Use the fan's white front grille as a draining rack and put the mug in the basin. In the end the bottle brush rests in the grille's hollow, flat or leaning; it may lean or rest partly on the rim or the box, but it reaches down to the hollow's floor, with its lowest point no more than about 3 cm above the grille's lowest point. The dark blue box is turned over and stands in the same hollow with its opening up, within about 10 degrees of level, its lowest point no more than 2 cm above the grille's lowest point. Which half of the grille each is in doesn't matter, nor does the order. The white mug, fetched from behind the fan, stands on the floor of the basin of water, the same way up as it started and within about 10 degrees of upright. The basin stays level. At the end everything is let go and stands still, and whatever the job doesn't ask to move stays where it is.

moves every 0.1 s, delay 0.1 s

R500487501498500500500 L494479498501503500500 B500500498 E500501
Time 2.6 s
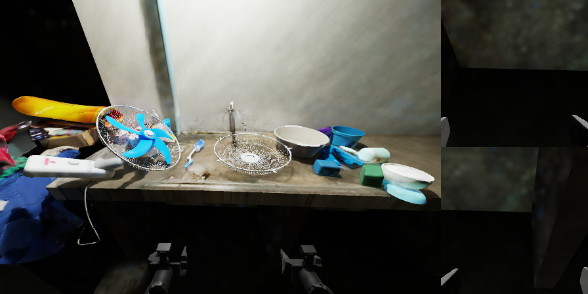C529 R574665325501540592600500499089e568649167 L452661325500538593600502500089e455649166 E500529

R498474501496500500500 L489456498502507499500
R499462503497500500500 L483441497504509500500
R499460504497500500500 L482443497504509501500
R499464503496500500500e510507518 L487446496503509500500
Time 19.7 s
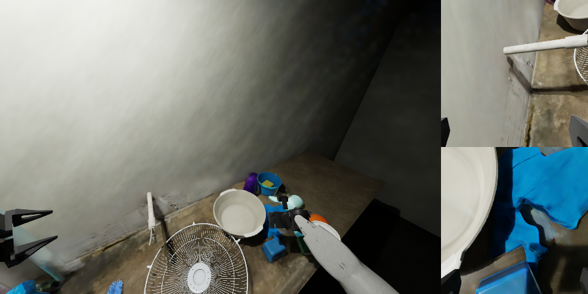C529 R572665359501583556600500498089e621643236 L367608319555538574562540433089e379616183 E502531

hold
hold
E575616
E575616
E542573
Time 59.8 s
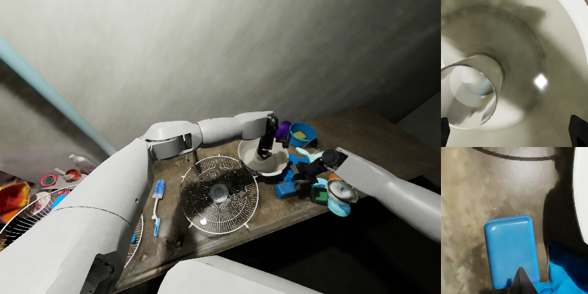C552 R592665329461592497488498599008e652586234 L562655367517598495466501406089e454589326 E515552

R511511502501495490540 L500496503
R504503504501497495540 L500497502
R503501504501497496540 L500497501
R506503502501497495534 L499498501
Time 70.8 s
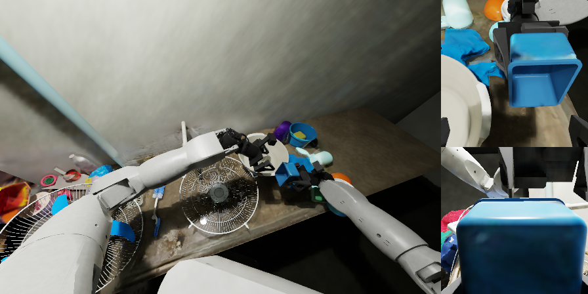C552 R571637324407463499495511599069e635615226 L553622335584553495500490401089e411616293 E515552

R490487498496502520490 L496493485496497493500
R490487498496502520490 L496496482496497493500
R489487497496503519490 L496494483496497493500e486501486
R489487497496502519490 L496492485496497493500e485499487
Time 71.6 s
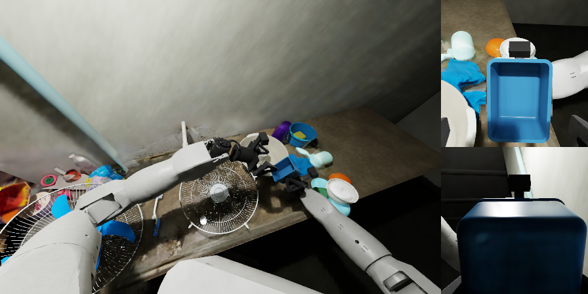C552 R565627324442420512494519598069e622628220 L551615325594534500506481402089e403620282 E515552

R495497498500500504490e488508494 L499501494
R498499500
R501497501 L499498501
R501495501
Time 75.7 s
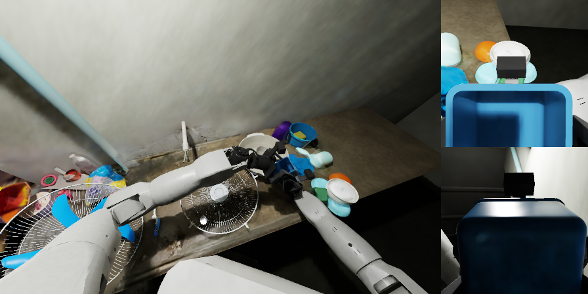C552 R564626323443418512493519598069e618631219 L568623325594533497504481402089e419627284 E515552

L502498500
L502498499
L502499499
L501499499
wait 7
L501498500
L501498500
hold
hold
hold
L500498500500500500460
L500498500500500500460
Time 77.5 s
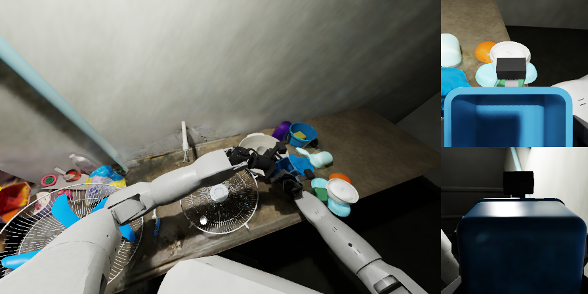C552 R564626323443418512493519598069e618631219 L569623324594533497504482402074e419627284 E515552

L500499500500500500460
L500499500500499500460
L500499500500500500460
L500499501500499500460
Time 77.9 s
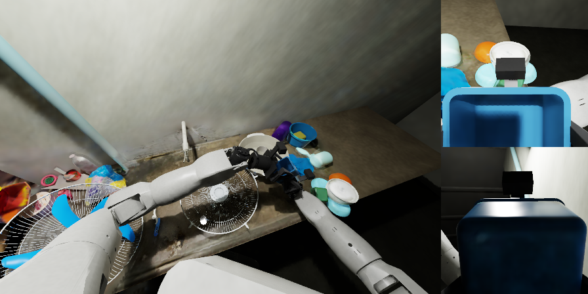C552 R564626323443418512493519598069e618631219 L569623324594533497504482402073e419627284 E515552

hold
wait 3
R500499500500500500522
R500499500500500500522
R499499500500500499520
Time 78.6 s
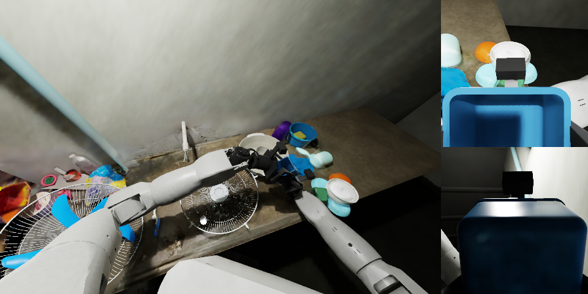C552 R564626323444418512493519598086e618631219 L569623325594534499505482402073e419627284 E515552

L500498498
L500498498
hold
hold
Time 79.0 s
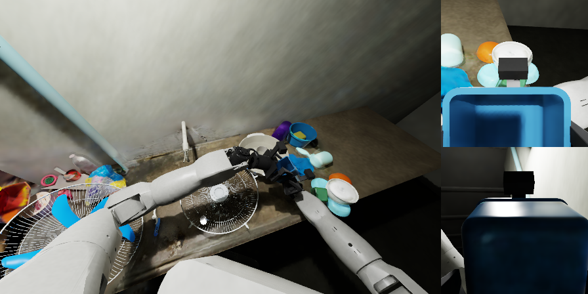C552 R564626323443418512493519598089e618631219 L569623325594534499505482402073e419627284 E515552

R507509499 L491490501
R515520497 L481481502
R519526496 L473482503500500501490
R519525495e474528484 L468491505501498504490
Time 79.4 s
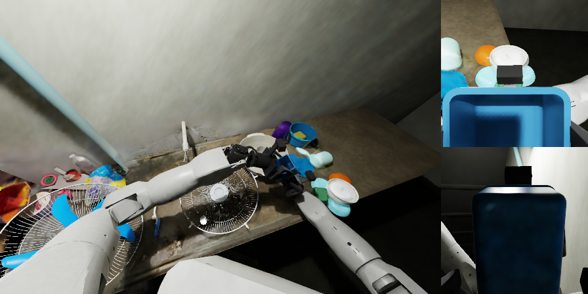C552 R570631323441420511494517598089e617633218 L564616325595533498504483402073e416626285 E515552

R518518488 L468510502500497509490
R514520478498499503500 L469523499500496511490
R514517478 L473529500499495511490
R525510479e498515472 L472531500499495510490e474495500
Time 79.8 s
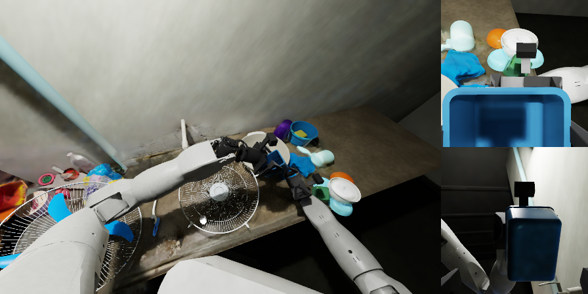C551 R581635315443419512495518598089e616641207 L554623324589546503512482402073e408625284 E515552

R526505477 L471529500499495511490e472494504
R521506476e505510472 L469529502500496512490e473489503
R521508474 L470525505501495511490
R524507474e514511472 L471525502500496510490e478499503
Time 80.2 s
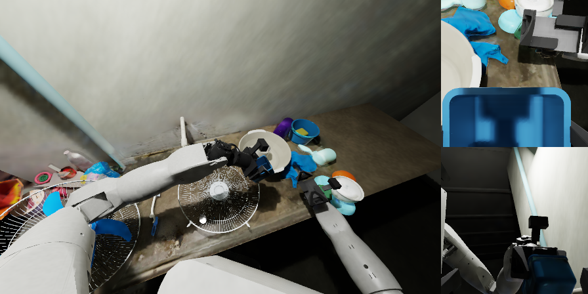C552 R589630304443418511493518598089e618640195 L542628321580559509522484404073e398619279 E515552

R526505477 L472528501500496511490e478492502
R526505477 L470530502500495512490
R523506474 L469525505501494511490
R520507475 L472524502500495510490e480496508
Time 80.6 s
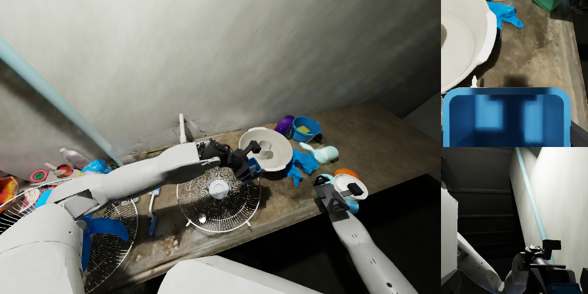C552 R600622298443418511494518598089e622637189 L531631323570570513531487406073e391610283 E515552

R512510485 L472531499499496511490e478482510
R505508494 L467530502500496513490e477472509
R500504498 L467517512503495511490
R499502499 L470517510503494511490
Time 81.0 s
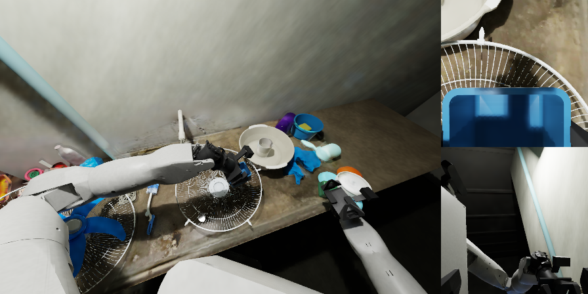C552 R600620292443419513495519598089e621635182 L519637321559579515536491407073e384602284 E515552

R499502500e494505499 L471524502500495512490
R500502500e493505499 L474524498498496511490
R500503499 L475519507501495510490
R499504499 L474522510502494512490
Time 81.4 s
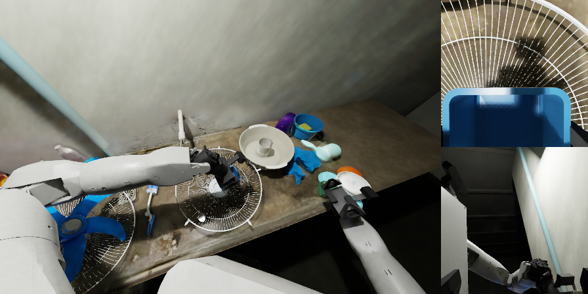C552 R600619292443419512495518598089e620635182 L508648320543589518544497410073e380594286 E515552

R499504499 L481519504500496509490e498483510
R499503499 L487520504501498504490
R499502499 L489519511503499500490
R499503499 L490518507
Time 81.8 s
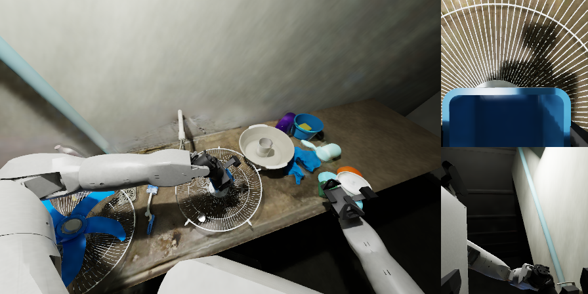C552 R600619292443419512494518598089e619636182 L504655323538590521546501411073e379590287 E515552

R500503499 L492523499e499494503
R500503499 L497522498e502495506
R500503499 L498520503
R500503499 L500505512503499500490
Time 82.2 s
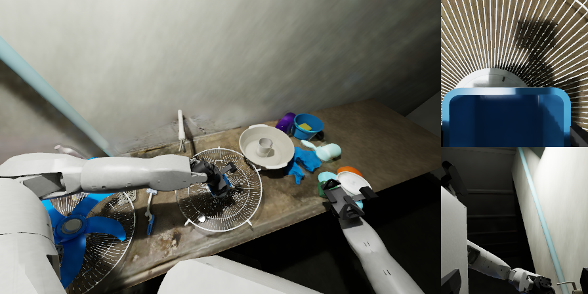C552 R600619292443419512494518598089e619636182 L501664320537591518546499411073e379589287 E515552

R499503499 L501507506
R499502499 L501510501e503496506
L501511501e503495507
L500507504
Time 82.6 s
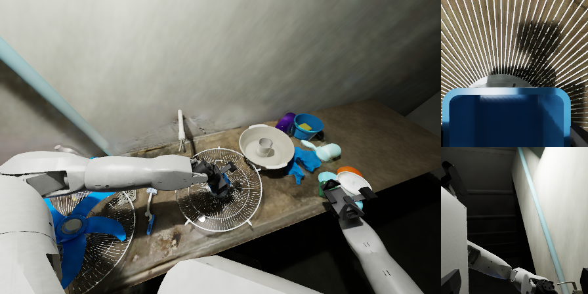C552 R600619292443419512494519598089e619636182 L501669319536592517546499411073e379589288 E515552

L502503508
L501507503
L500509501
L500508500
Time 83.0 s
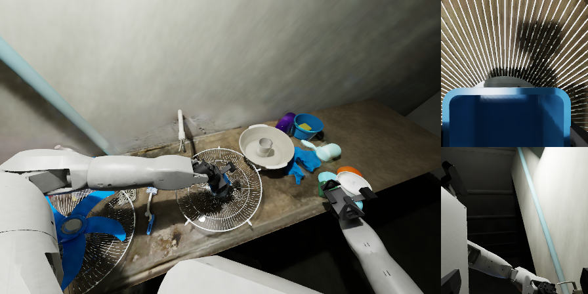C552 R600620292443419512494519598089e619636182 L502669322537591520546501411073e380588289 E515552

L500505500
L500502500e500497502
Le500497502
L499502501
